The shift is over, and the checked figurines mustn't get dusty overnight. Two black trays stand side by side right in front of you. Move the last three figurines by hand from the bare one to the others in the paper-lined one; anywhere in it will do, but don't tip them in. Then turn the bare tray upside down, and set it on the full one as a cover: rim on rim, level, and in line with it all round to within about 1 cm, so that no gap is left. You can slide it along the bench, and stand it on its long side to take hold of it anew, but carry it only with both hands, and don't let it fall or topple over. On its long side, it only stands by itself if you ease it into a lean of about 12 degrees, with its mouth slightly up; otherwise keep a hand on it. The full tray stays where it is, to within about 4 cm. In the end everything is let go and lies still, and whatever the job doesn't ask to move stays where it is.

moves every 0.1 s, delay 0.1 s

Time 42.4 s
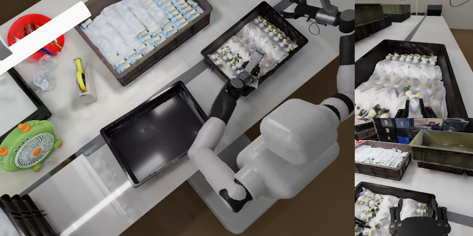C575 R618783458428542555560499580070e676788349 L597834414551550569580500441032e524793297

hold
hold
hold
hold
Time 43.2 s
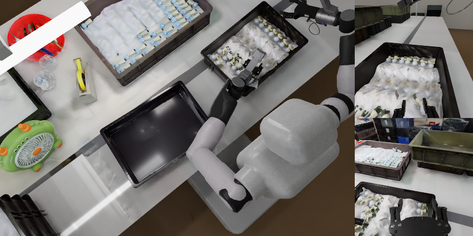C575 R618783458428542555560499580070e676788349 L596827412551551569580500441041e522792297

L496466500e489491504
L497487502
L498500500
hold
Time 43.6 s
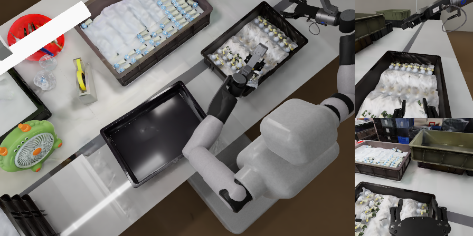C575 R618783458428542555560499580070e676788349 L595817412551550570580500441041e517790297

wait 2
L486499494498501501500
L473499488497502503500
L464497487498501505500
L465497486498501505500
L468497487498501504500
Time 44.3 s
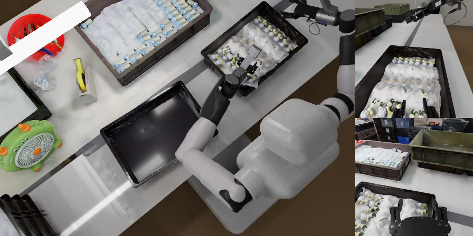C575 R618783458428542555560499580070e676788349 L585817407551555566579501439041e510788294

L467497488497501504500
L466497487497501504500
L467496488498501504500
L467497487498501504500
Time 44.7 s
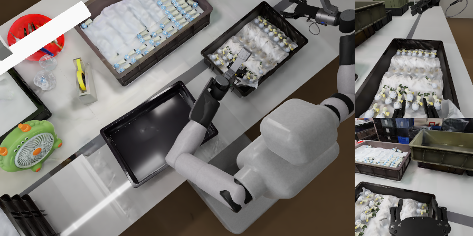C575 R618783458428542555560499580070e676788349 L572817401549561563578503437041e501784289

L466497486498501504500
L467498487498501504500
L467498487497501504500
L467497486497501504500e485490485
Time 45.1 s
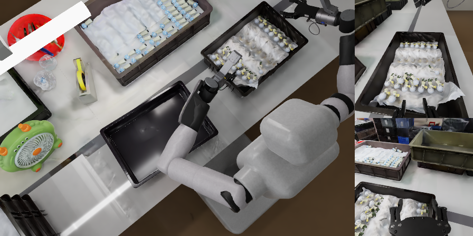C575 R618783458428542555560499580070e676788349 L560816396547566559576505435041e493779284

L468498487498501504500e486491485
L468497487498501504500
L466498486497501505500
L467498487498501505500
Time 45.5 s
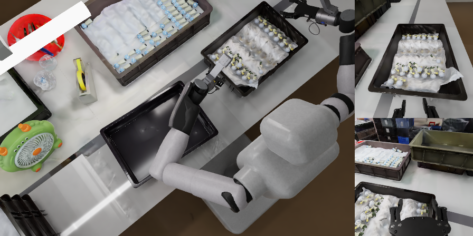C575 R618783458428542555560499580070e676788349 L547816390544571555574506433041e487775278

L467498487498501505500
L466498486497501504500
L468498487498501504500
L467498487498501505500
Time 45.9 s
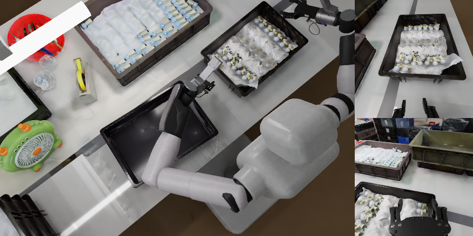C575 R618783458428542555560499580070e676788349 L534816384541575552573507432041e481768273

L466499485497501505500
L467498487498501504500
L467498487497501504500e494491487
L465499486497501505500e495491487
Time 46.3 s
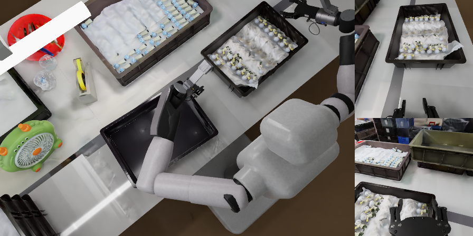C575 R618783458428542555560499580070e676788349 L522815378537580547570509430041e477762267

L467497488498501504500
L467498487498501504500
L466498486497501504500
L467498486497501504500
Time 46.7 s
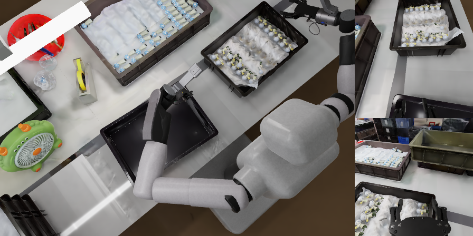C575 R618783458428542555560499580070e676788349 L509815372534584543568510427041e475758262

L466498487498501505500
L465499486497501505500
L467499486497500504500
L467498487498500504500e499495491
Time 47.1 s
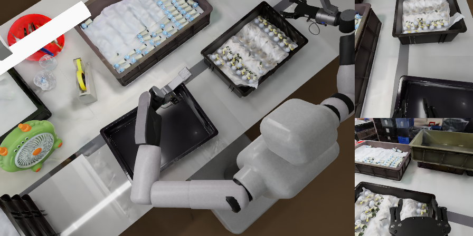C575 R618783458428542555560499580070e676788349 L496815366529587539566511426041e474753258

L466498485497501504500
L468498487497501504500
L467498487498501504500
L467498486498501504500
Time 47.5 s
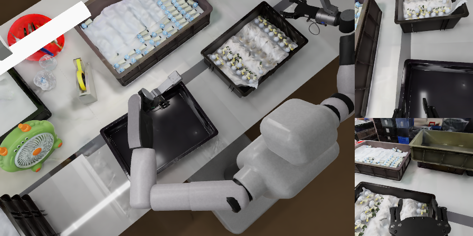C575 R618783458428542555560499580070e676788349 L484814360525590535564511424041e473751256

L466499486497500504500
L468499486497501504500
L466498485497501505500
L467498486497501505500e498486497
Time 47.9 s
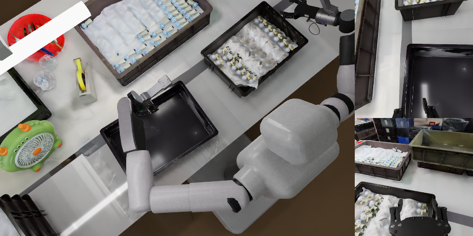C575 R618783458428542555560499580070e676788349 L471814354520593530562512422041e473748254

L468498486497501504500e498486499
L465498485497501504500
L466498486498501504500
L467498486497501504500
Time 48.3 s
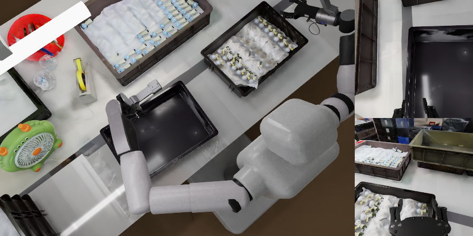C575 R618783458428542555560499580070e676788349 L456813348515595526559512420041e472743253

L467499485497501505500
L469498487498501504500e499488502
L469499486497501504500e499487504
L466499485497500505500
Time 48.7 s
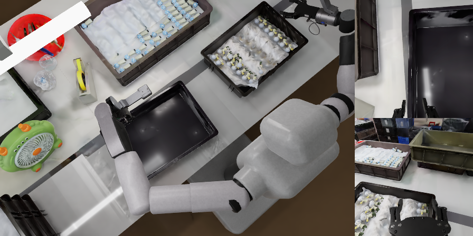C575 R618783458428542555560499580070e676788349 L445813342511597522557512419041e472741254

L472500488497501504500
L482501492498501502500
L489507497
L492512499499500501500e500495506
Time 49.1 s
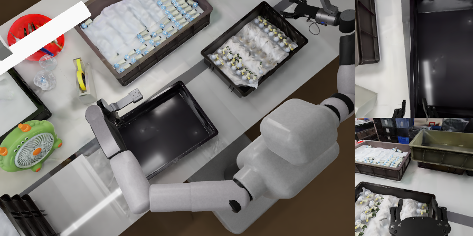C575 R618783458428542555560499580070e676788349 L435813338507598519556512418041e472739255

L494514498e500494507
L494509498
L494507499
L496507500
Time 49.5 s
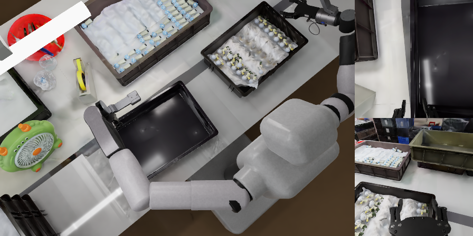C575 R618783458428542555560499580070e676788349 L433818337506598518556512418041e472738257

L498508499499501501500
L498507500e500495505
L498507500e500494505
L496504499
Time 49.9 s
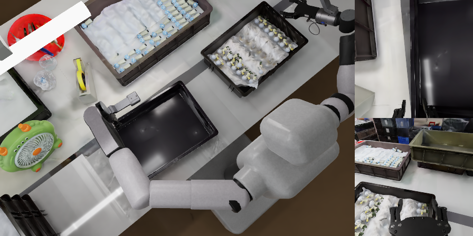C575 R618783458428542555560499580070e676788349 L431821337505598518555512417041e472738259

L498502500
hold
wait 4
L501509501
L501517503
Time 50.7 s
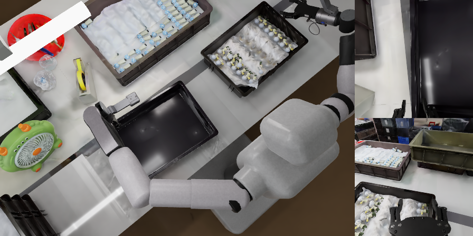C575 R618783458428542555560499580070e676788349 L431822337505598518555512417041e472738260

L502517502
L501513501
L501511501
L501510501
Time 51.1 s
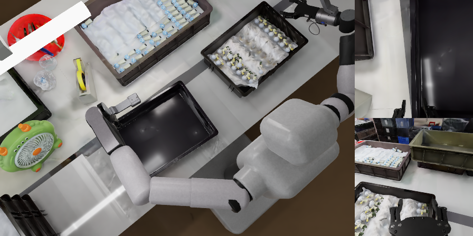C575 R618783458428542555560499580070e676788349 L431828339505598518555512417041e472740262

L501509501
L500508501e500497505
L501508501e500496506
L499506500
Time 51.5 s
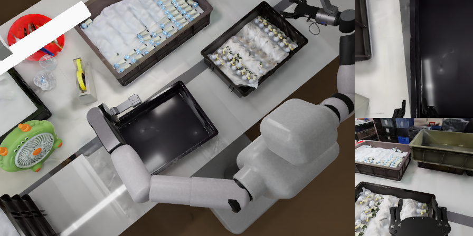C575 R618783458428542555560499580070e676788349 L432831339505598518555512417041e473741264

L499504501
L500502501500500500460
L500501500500500500460
L500500500500500500472
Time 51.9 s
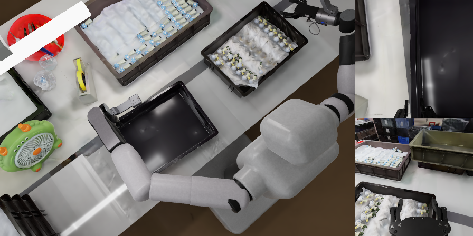C575 R618783458428542555560499580070e676788349 L431832339505598518555512417024e473740265

L500500500500500500480
L500500500500500500480
L500500500500500500480
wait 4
R492502493501496498470 L501489497
R483504485501493497470 L503477494
